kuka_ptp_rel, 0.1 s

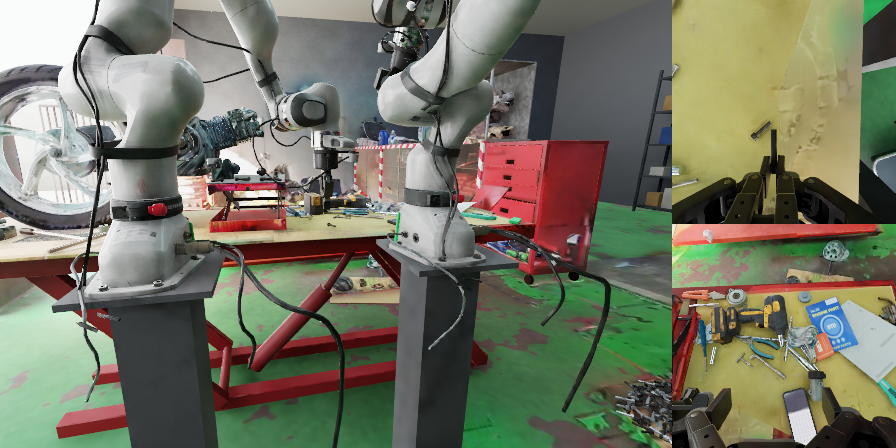R joints -6 -62 -5 -160 0 124 -9, 349 -352 384, 46 1 -89, -1 -100 -2, 90. L joints -23 15 -30 -136 16 149 27, 297 -113 69, 1 -1 -100, -100 6 -1, 11. Camera -685 87 233, 95 -22 -22, -23 -97 0

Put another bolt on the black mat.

L: PTP_REL {A1 0.06, A2 -0.03, A3 -0.06, A4 -0.05, A5 -0.04, A6 -0.02, A7 0.03}
L: GRIP(0.4)
